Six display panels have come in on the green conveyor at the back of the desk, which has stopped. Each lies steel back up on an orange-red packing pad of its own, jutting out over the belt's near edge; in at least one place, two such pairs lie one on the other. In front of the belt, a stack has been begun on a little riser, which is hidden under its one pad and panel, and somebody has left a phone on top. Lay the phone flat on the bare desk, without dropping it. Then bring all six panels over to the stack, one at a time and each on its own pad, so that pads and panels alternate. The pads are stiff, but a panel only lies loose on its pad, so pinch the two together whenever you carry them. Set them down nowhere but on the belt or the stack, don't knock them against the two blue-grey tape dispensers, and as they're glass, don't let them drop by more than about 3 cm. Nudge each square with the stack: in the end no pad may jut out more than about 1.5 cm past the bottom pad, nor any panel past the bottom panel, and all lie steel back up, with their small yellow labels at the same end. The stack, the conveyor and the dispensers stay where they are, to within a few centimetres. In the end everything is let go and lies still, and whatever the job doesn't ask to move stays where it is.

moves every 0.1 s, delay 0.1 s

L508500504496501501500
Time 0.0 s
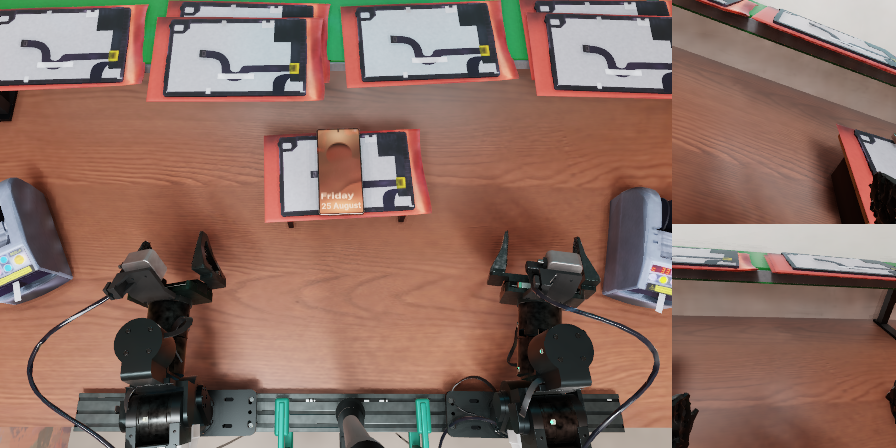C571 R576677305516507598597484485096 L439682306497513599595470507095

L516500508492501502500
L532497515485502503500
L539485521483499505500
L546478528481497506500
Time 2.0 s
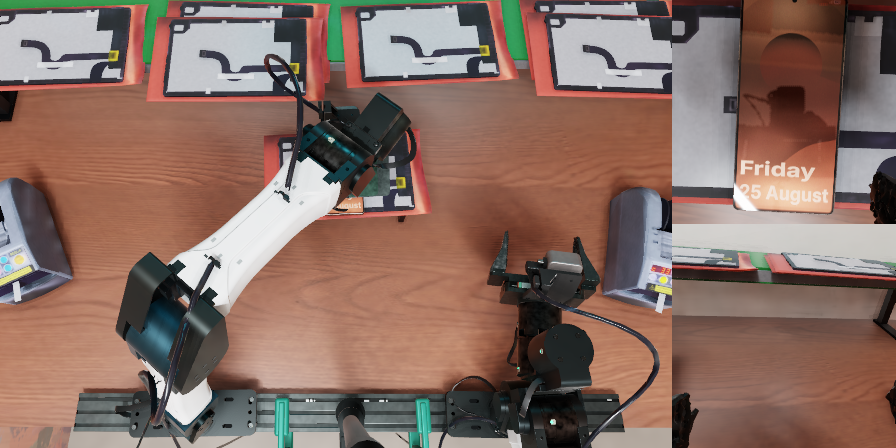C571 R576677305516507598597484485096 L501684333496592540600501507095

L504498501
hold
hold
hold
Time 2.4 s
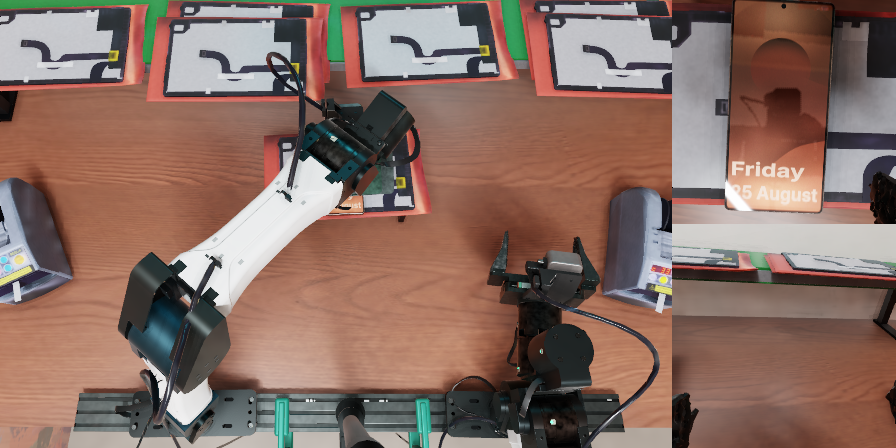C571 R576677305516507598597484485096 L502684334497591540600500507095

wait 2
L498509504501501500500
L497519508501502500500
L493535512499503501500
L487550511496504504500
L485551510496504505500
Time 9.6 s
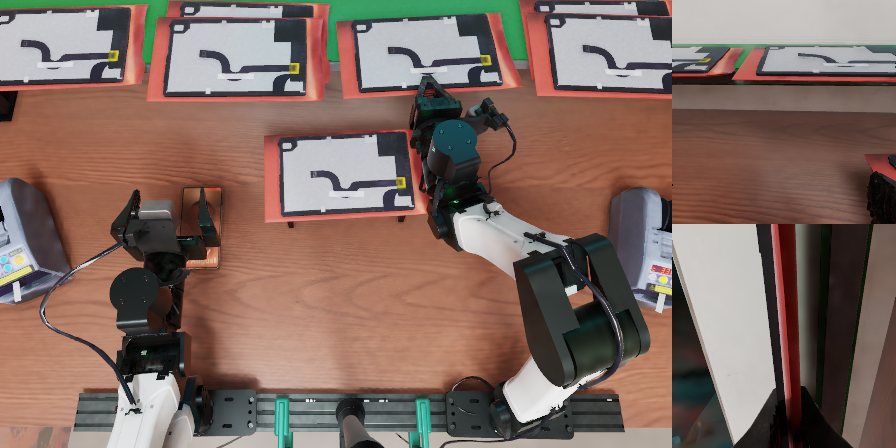C571 R532671364491509599502600492007 L438673322497505600600502503092

R485478420506505500494 L500516501495499497500
R485480420506505501494 L500515501495499497500
R486485421505506501494 L500515501495499497500
R490493424504508500494 L500515501495499497500
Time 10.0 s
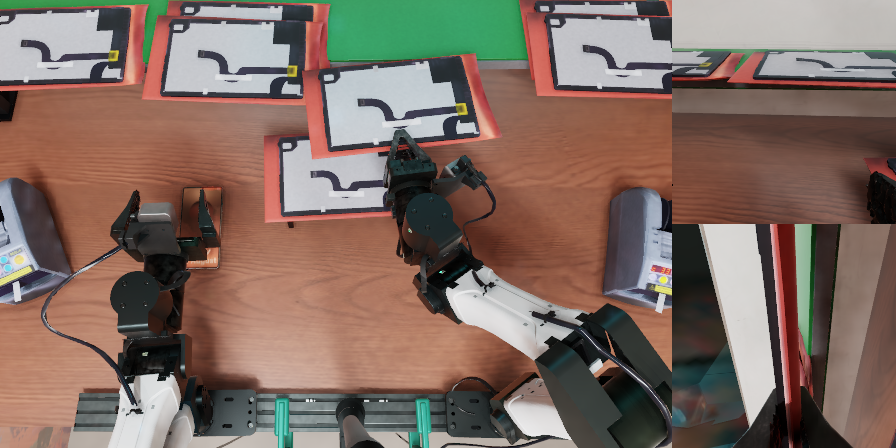C571 R521668338486505599502600495007 L438673321497505600600501503092

R489513439501510500494 L500512501496499498500
R488532454499511500494 L500509500497499499500
R488550475496511499494 L500504500
R488565487494510498494
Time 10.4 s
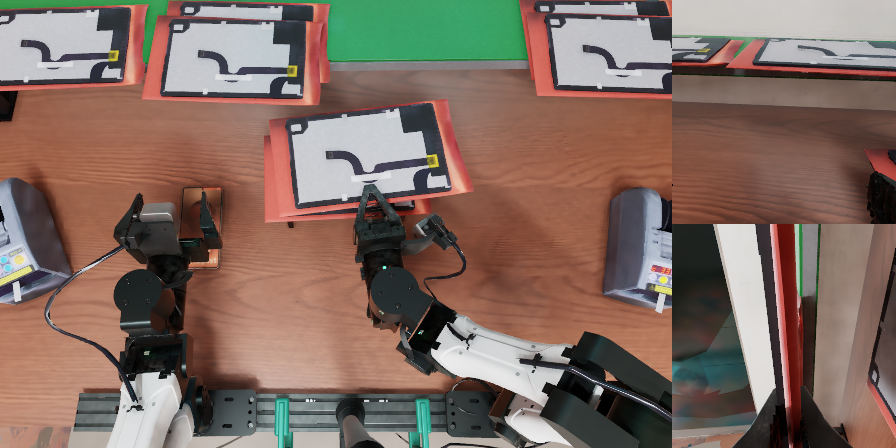C571 R509676321486505599503600495007 L438676322496508600600500504092

R493553494495509499494
R496536497497508501494
R500509499501507504494
R502495500503506505494
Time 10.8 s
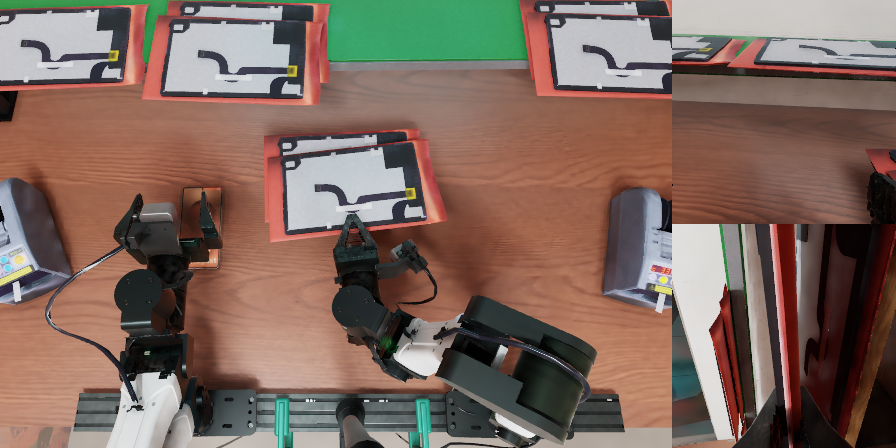C571 R505693319490513599507599488007 L438676322496508600600500504092

R504492499503505504494
R505492500502505503494
R504492499502504502494
R504492499502504502494
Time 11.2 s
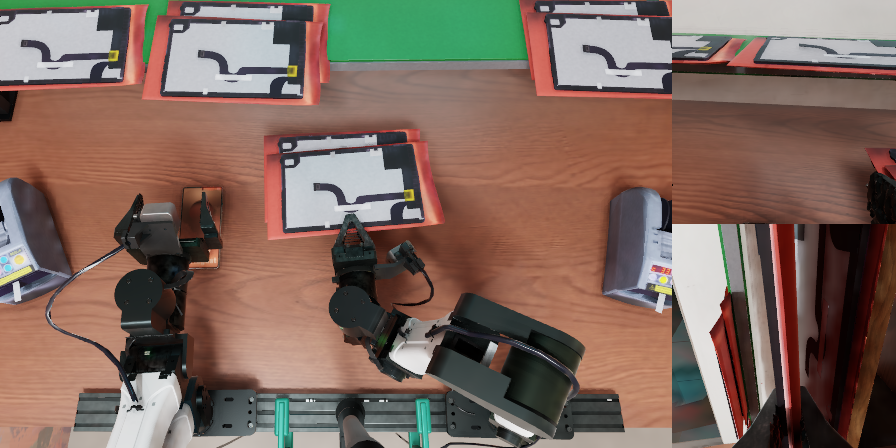C571 R505693319492512599505599489007 L438676322496509600600500504092

R504493499502503501494
R503494500501503501494
R502494500
R500495500
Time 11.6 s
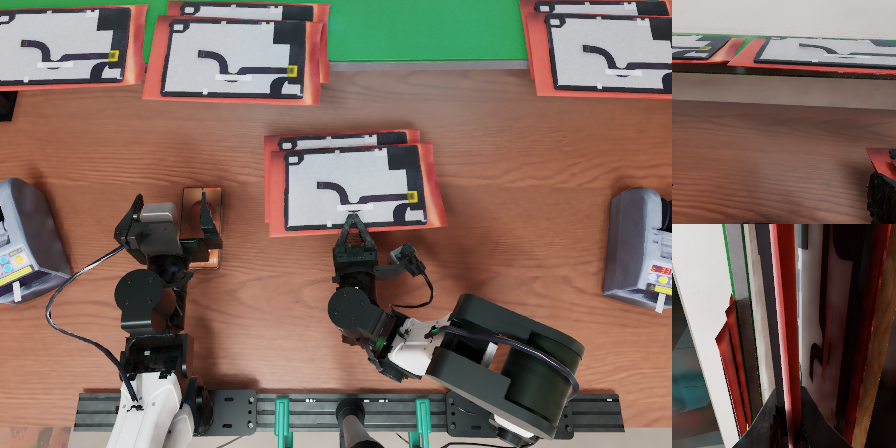C571 R506692319495511599504599489007 L438676322496509600600500504092

R500496500
R500497500
R499498500
hold
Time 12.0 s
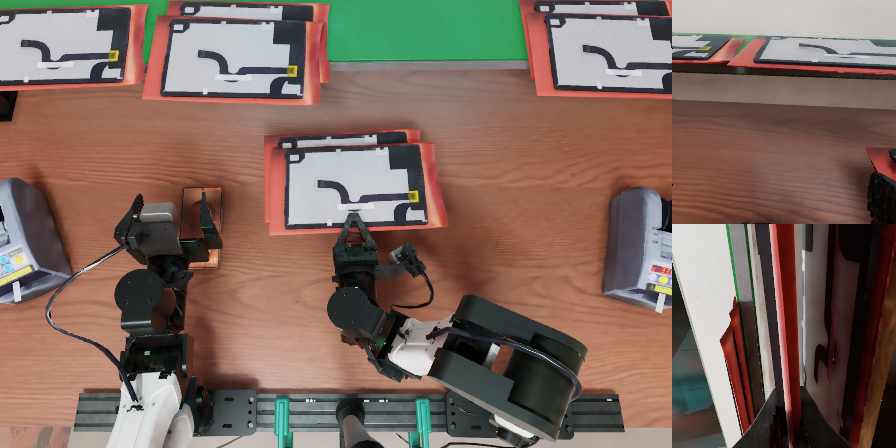C571 R507691319496510599504599490007 L438676322496509600600500504092

hold
hold
R497502498500498500494
R494504497500497500494
R493507496500497500494
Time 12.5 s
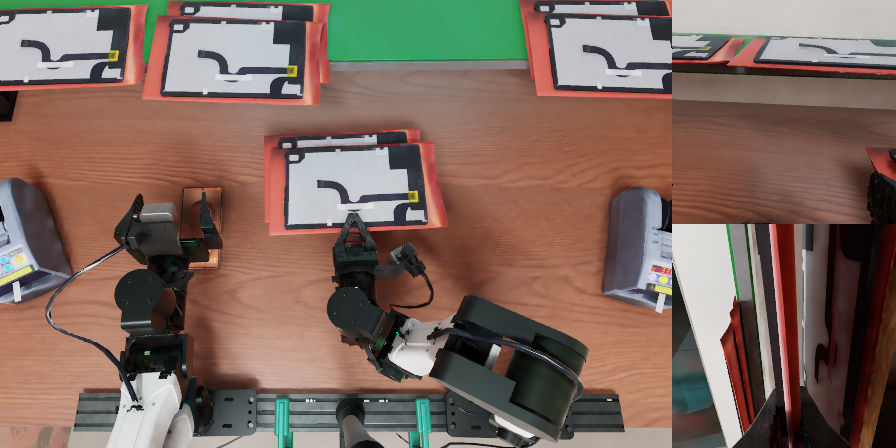C571 R506691319495510599503599490007 L438676322496509600600500504092

R492511496500497500494
R494514498499497498508
R497517499499498497500
R498522500499498497518
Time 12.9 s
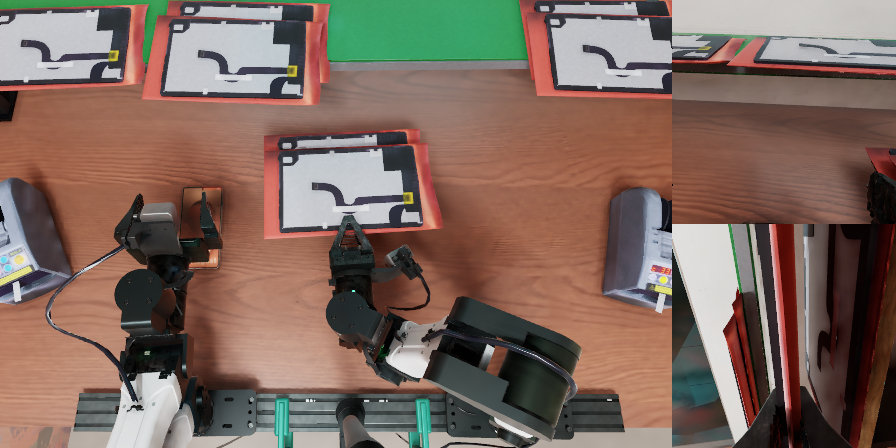C571 R504691318493509599500600491007 L438676322496509600600500504092

R499530500499498497518
R500534498498498492532
R501532496497498489522
R503523485499498476532
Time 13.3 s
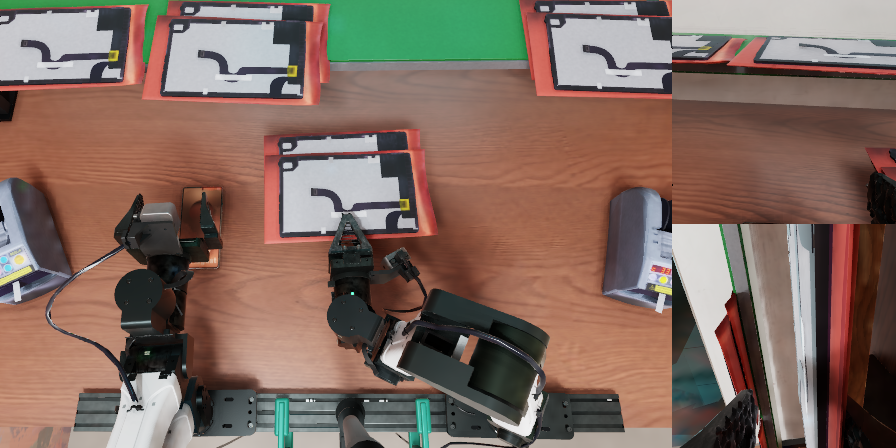C571 R504696318493507599499600492046 L438676322496509600600500504092

R505519475500497463522
R510519466501497444522
R517519463503498431512
R518513467505498421506
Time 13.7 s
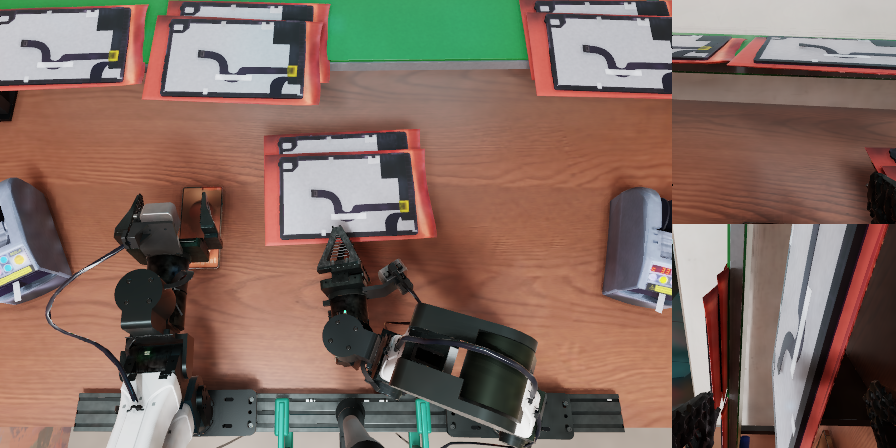C571 R502698309490508599536593496079 L438676322496509600600500504092

R518508474506497415500
R517507486506497413500
R515507495506496413500
R510511507504497429500
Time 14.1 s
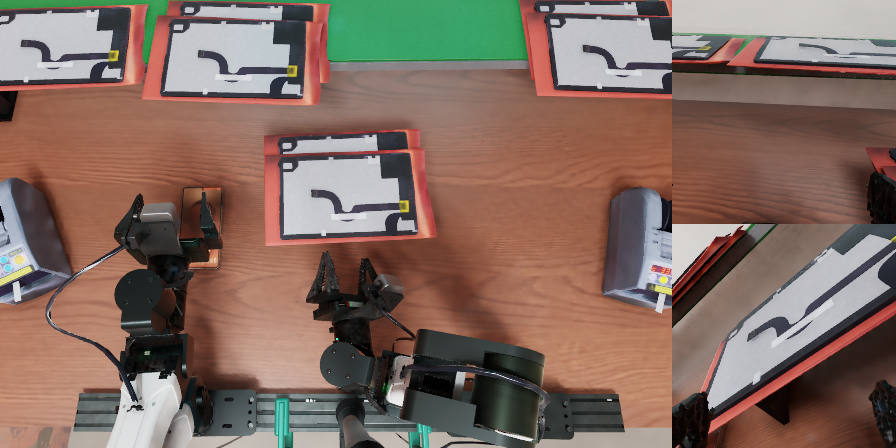C571 R504697303492508599590543503079 L438676322496509600600500504092

R505513515502497446500
R504513513501498465500
R502515509499498478500
R501517503498497484500
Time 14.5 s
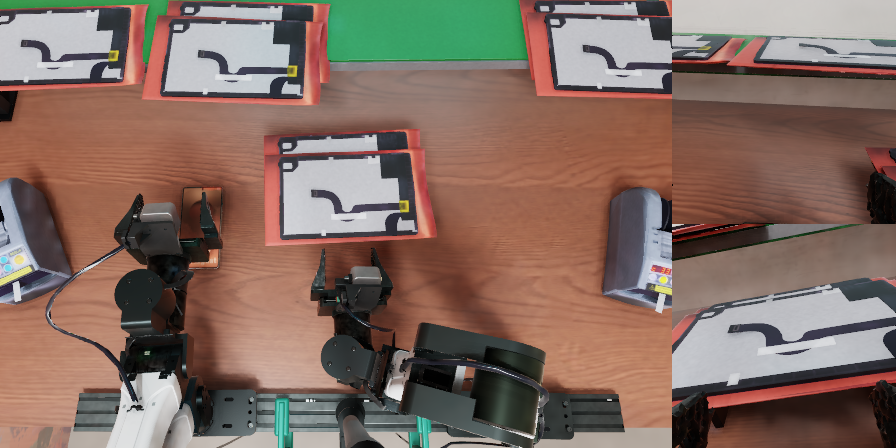C571 R505696305495507600600507505079 L438676322496509600600500504092

R502516503498497489500
R502516503498498490500
R503516503498498492500
R503513501498498494500
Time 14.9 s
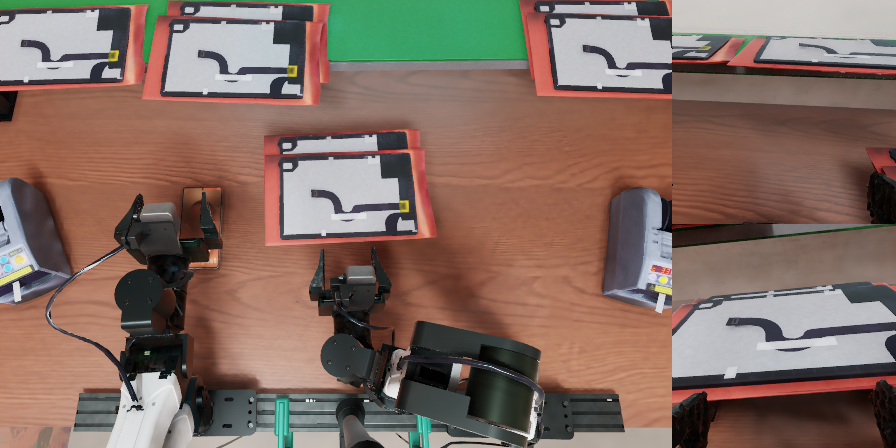C571 R505698306494508600600500506079 L438676322496509600600500504092

R502508500498499497500
R502505500
R503504500
R503502500
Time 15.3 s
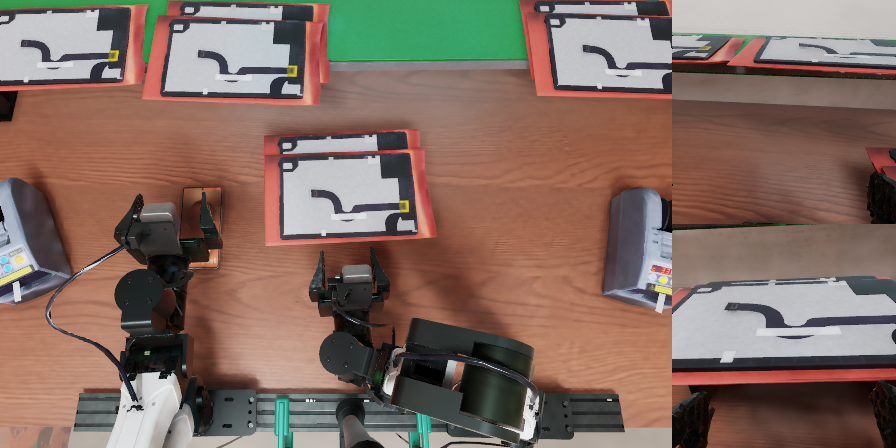C571 R504700306493510599600497507079 L438676322496509600600500504092

R503502499
R502501499
hold
hold
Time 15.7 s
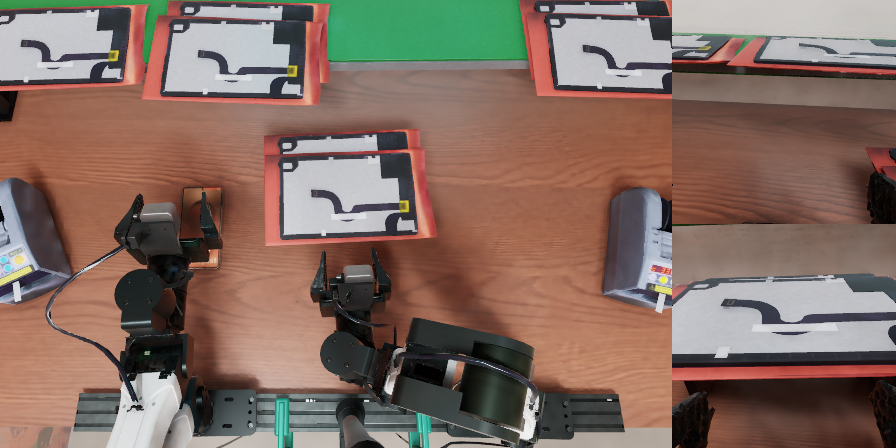C571 R505701306493510599600497507079 L438676322496509600600500504092

hold
hold
R500499505
R500500510
